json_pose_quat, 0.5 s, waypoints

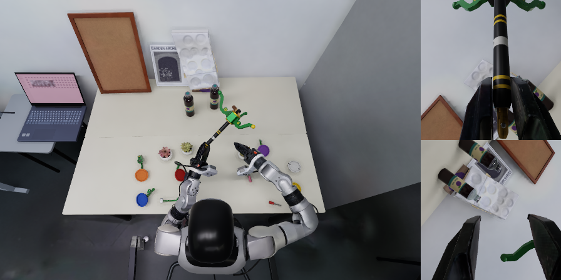R 363 -96 234, 74 63 -24, -20 55 81, 44. L 342 37 267, 88 -35 32, 1 -66 -75, 15. Camera -9 14 1030, 44 1 -90, 3 -100 1
{"right": {"position": [0.363, -0.096, 0.234], "rotation": [0.409, 0.112, 0.779, 0.461], "gripper": 0.044}, "left": {"position": [0.342, 0.037, 0.267], "rotation": [0.214, -0.465, 0.353, -0.783], "gripper": 0.015}}

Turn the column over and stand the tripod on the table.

{"right": {"gripper": 0.045}, "left": {"position": [0.343, 0.000, 0.210], "rotation": [0.240, -0.496, 0.330, -0.766], "gripper": 0.000}}
